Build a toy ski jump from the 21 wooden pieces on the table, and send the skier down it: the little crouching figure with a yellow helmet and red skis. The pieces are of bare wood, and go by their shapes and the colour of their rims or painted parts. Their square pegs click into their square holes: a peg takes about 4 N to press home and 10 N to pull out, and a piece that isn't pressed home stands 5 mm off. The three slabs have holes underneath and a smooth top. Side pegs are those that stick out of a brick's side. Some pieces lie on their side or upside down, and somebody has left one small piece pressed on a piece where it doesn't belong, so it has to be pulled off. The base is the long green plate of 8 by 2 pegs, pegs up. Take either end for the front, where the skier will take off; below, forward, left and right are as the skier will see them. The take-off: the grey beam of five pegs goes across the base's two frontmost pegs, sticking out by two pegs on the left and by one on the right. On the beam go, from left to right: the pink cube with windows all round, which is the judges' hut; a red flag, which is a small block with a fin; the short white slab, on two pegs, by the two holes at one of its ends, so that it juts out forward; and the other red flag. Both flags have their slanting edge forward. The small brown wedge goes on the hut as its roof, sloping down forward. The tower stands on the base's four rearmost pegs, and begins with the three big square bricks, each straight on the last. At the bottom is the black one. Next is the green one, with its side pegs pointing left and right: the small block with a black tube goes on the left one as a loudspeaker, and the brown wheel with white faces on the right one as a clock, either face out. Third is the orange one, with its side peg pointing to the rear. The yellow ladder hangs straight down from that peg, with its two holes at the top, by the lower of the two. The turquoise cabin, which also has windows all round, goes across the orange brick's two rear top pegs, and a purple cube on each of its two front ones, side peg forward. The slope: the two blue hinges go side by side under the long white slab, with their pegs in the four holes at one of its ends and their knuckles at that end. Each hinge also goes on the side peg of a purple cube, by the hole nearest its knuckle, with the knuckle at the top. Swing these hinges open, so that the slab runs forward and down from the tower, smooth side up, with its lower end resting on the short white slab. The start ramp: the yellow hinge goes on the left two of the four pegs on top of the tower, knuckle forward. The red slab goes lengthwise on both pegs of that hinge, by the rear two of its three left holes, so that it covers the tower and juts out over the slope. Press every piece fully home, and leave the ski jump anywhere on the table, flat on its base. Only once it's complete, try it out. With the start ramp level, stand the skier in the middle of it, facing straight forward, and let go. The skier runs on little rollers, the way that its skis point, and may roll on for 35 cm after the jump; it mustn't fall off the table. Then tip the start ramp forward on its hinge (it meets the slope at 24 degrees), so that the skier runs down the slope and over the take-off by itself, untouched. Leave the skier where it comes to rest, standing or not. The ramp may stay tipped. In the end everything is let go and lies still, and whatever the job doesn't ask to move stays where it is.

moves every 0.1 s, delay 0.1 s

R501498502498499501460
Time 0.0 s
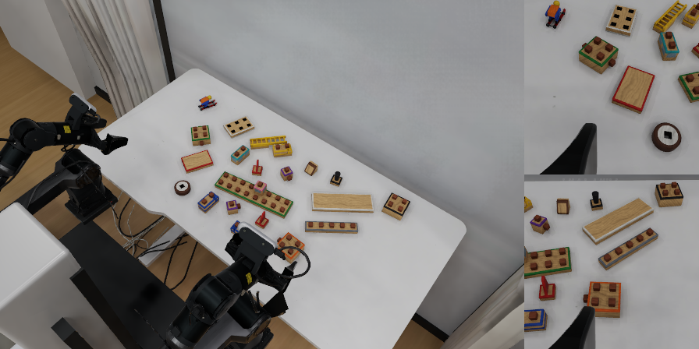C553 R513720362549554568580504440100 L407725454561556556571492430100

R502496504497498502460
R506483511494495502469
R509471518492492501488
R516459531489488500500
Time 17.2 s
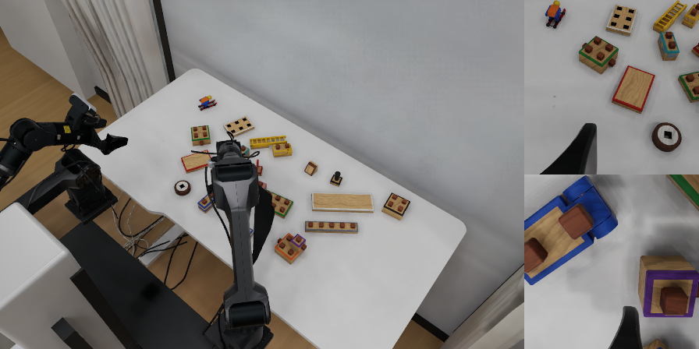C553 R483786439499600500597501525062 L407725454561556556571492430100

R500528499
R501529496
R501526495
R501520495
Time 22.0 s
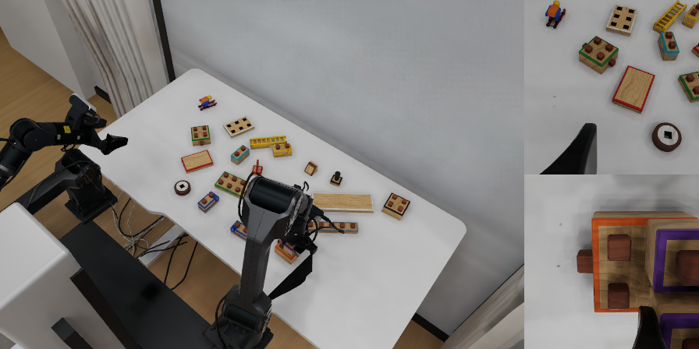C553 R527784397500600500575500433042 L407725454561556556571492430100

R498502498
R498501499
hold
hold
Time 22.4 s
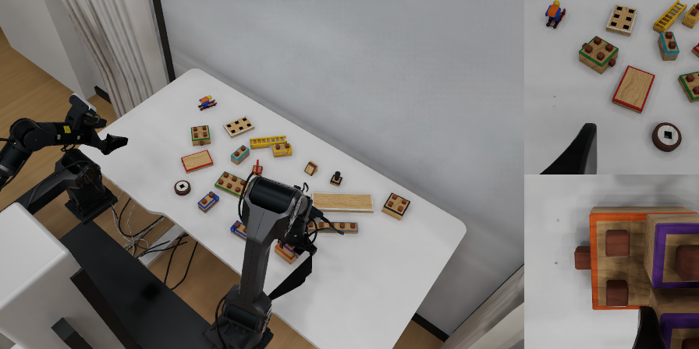C553 R527784396500600500575500433042 L407725454561556556571492430100

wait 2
R502502502
R504504504
R503504504
R503503505
R503501505
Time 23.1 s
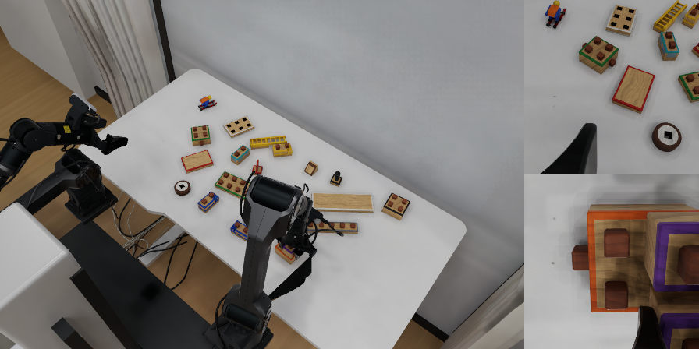C553 R526785396500600499574499433042 L407725454561556556571492430100

R503500505
R503499505
R502499504
R502498504
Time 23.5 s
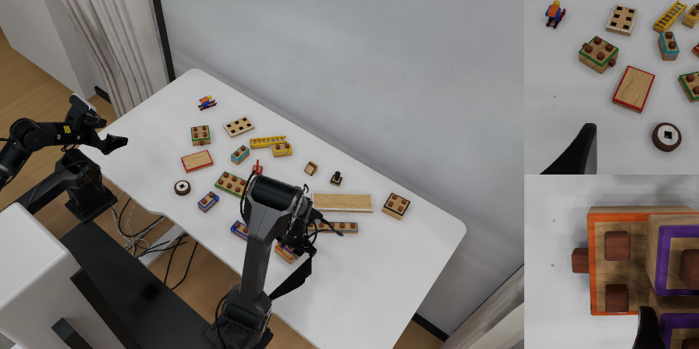C553 R527786396500600499574500433042 L407725454561556556571492430100

R502499503
R501499502
hold
hold
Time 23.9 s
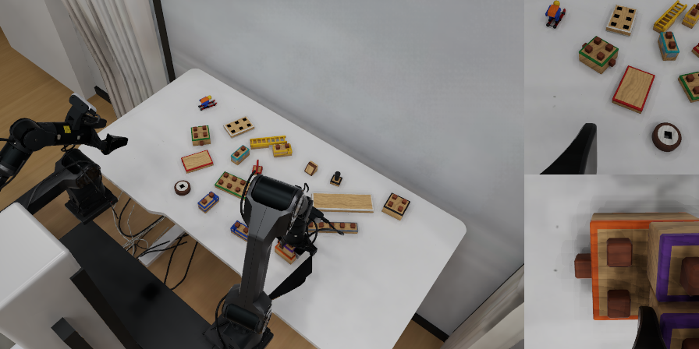C553 R527786397500600500574500433042 L407725454561556556571492430100

hold
R501501500
R501503500
R501505500
R501506500
R501504500
R501503500
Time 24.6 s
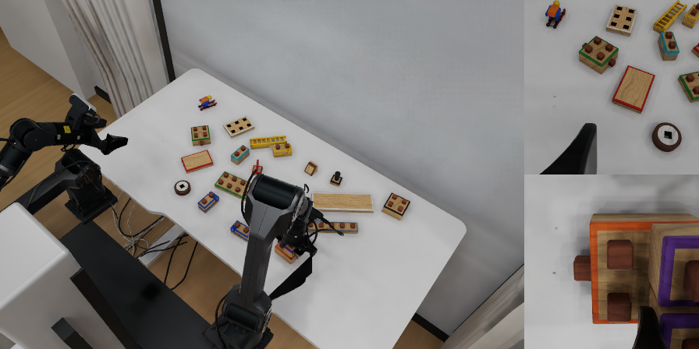C553 R527787397500600500575500434042 L407725454561556556571492430100

hold
hold
R499505498499500501490
R498510496
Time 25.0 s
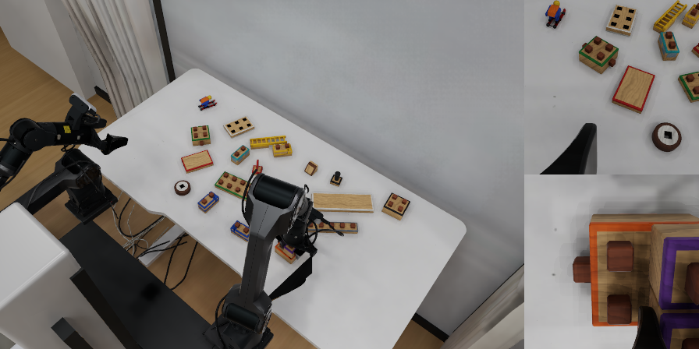C553 R527788397500600499575500434042 L407725454561556556571492430100

R498510495498500501490
R497510493
R497508492497500501490
R496507492497500501490
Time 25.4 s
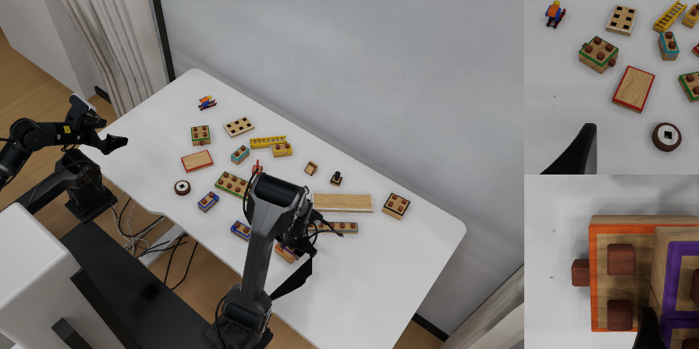C553 R527789397500600499575500434042 L407725454561556556571492430100

R496508491497501502490
R495508491497501502490
R496508491497500502490
R496508491497500501490
R497506494
R499503497499501500490
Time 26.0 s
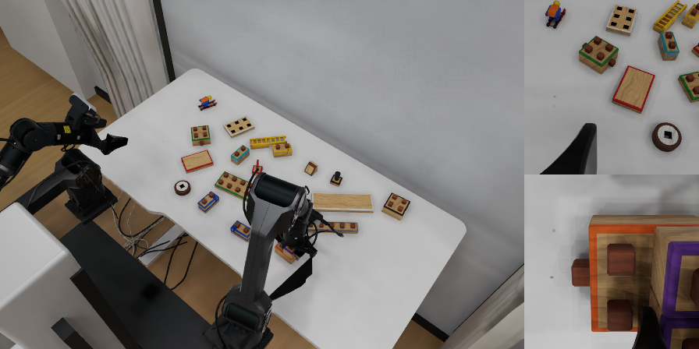C553 R527789397500600499575500434042 L407725454561556556571492430100

R499502498
R500501500500500500490
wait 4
R499501499500501500514 L501503501497500502478
R500501499500501500505 L502507502495500505478
R500495500 L509495507496506510489
R499488499 L515482510498512514500
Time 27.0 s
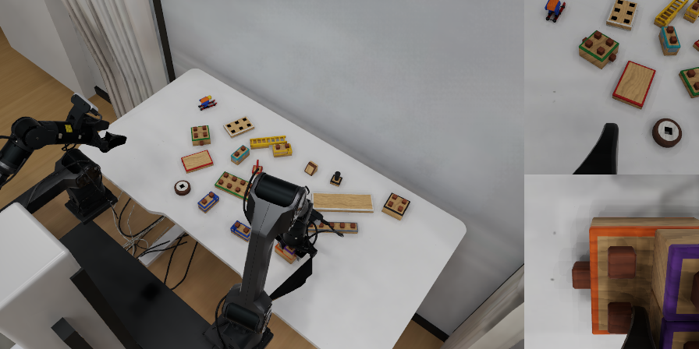C553 R527789397500600500575500434048 L407726454559559554571493430079

R501472500 L527468518501519517500
R502458502501500499500 L537462525504524519500
R516448514507501496500 L548468534504527519500
R530445526514501492500 L554474539504529519500
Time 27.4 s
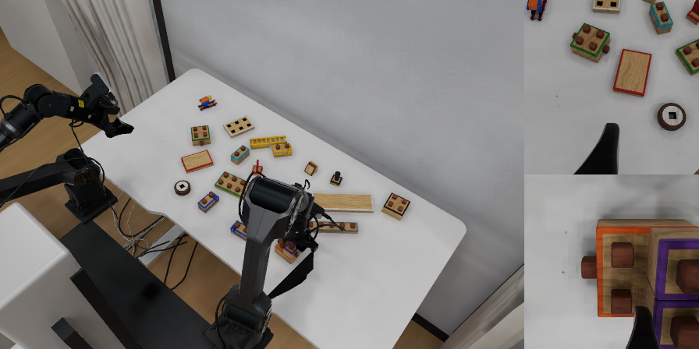C553 R528781399501600502575501434047 L415718460555573542556505417079

R543444534519501488500 L559487542503529518500
R550445538521501485500 L562496543502529516500
R554443536522501483500 L564509543501528514500
R556440535523501481500 L565518541501528513500
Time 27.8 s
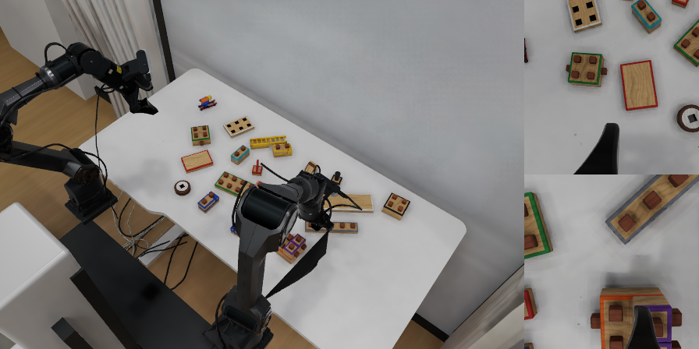C553 R541764410513597522573506432047 L434714475548584526525515404079

R553439528521501481500 L565529537500528512500
R549439523519501481500 L564537534500528511500
R540446516515501484500 L561546529499527509500
R533453512512501486500 L558552526499526508500
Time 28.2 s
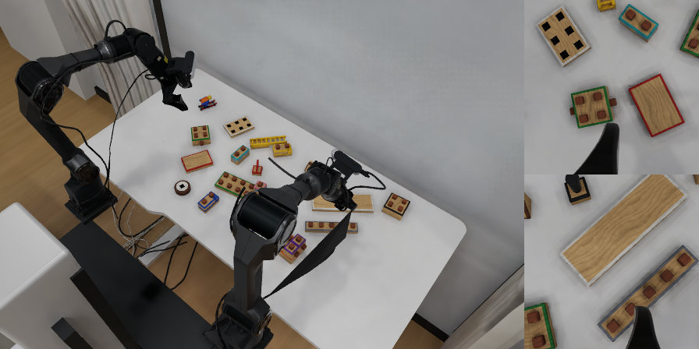C553 R557747420531585543572508431047 L454726488538592510492514401079

R523464507509500489500 L554559521498525507500
R517471504506500491500 L551563517498525507500
R510481502504499494500 L546568511497524506500
R506486501502499496500 L542572507497523505500
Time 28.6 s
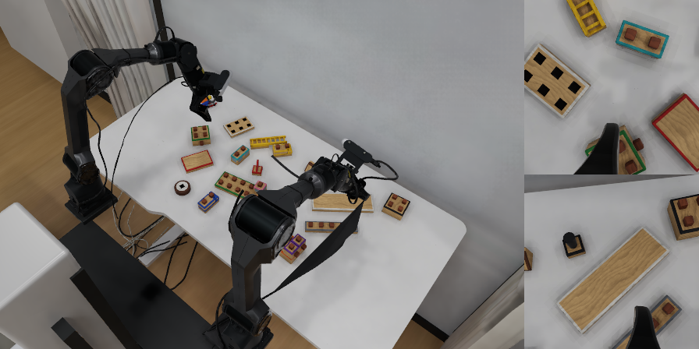C553 R564738423539578549572508431047 L471748496529596496463508407079

R504489500502499497500 L535572502497520504500
R503490500 L530570498497519503500
R503491500 L524559496497515502500
R502491500 L519549494498512501500
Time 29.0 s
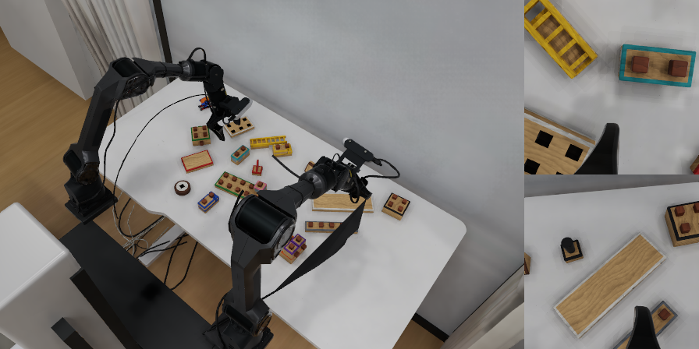C553 R565737423540577550573507432047 L480773497521597486443500418079

R502492500 L514534494499507499500
R501495500 L511523495500504499500
R501498500 L509510497
R500499500 L507503498
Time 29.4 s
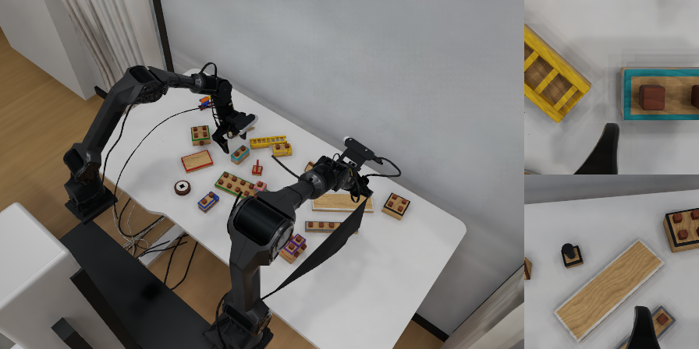C553 R566735423541576551573507432047 L483786495518597483437498422079

L505499498
L505498499
L504498498
L504498498
L503499498
L503499499
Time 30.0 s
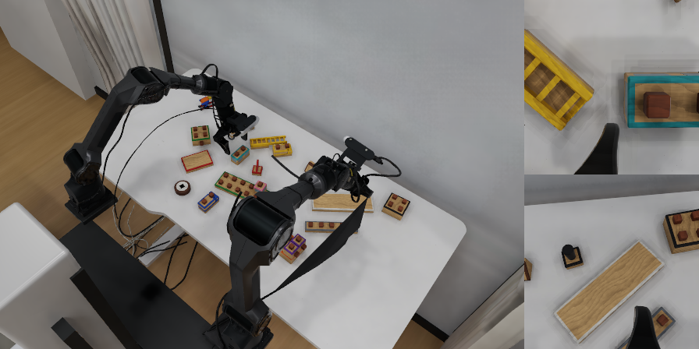C553 R566735423541575551573507432047 L484786495518597483437499423079

L502499499
hold
hold
hold
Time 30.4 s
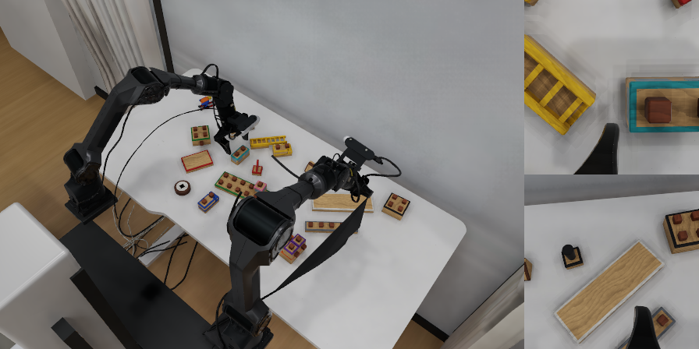C553 R566735423541575551573507432047 L485786495519597483437499423079

hold
L501507499
L503514497
L505521496
L506524495
L506522496
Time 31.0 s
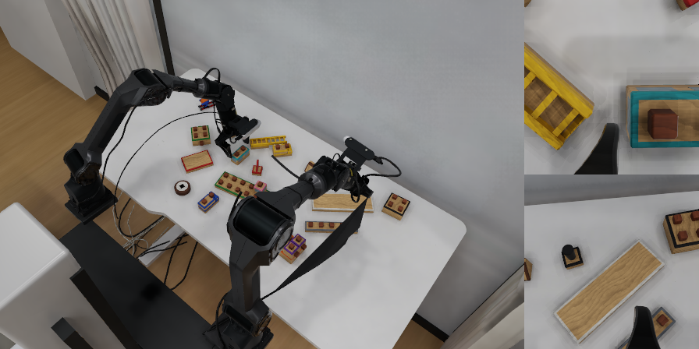C553 R566735423541575551573507432047 L485790494519597483437499423079

L505518497
L504512499
L503508500
L502504500
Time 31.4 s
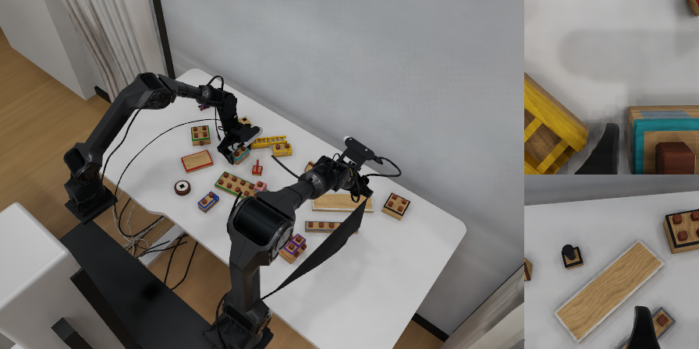C553 R566735423541575551573507432047 L487796493519597483437498423079

L501502500
hold
hold
L500500500500500499460
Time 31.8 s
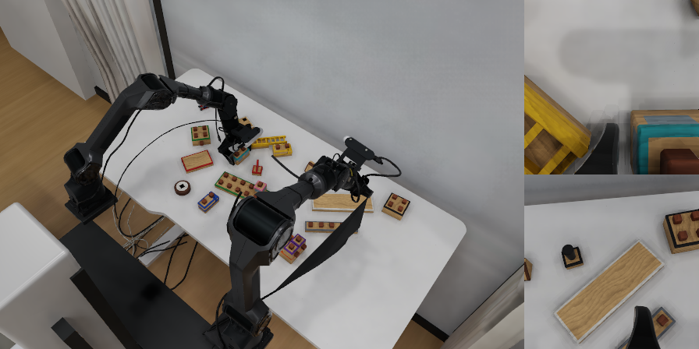C553 R566735423541575551573507432047 L487797493519597483437499423079

L500500500500500499460
L499501500500500500460
L498501500500500501460
L498501500500500501460
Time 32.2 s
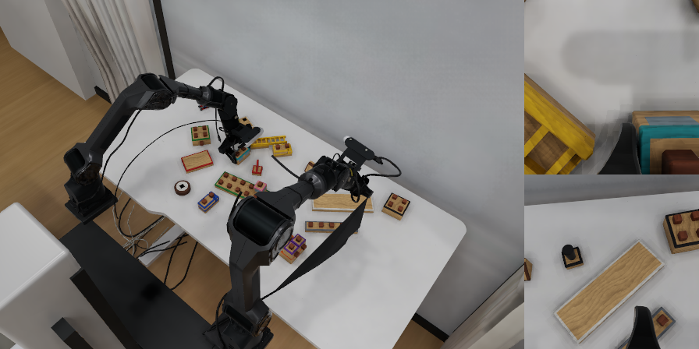C553 R566735423541575551573507432047 L488797493520597483436500423064

L498501499500500501460
L498501500
L498501500
L498500500
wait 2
L499493500
L499486500
L500468500
L501451500
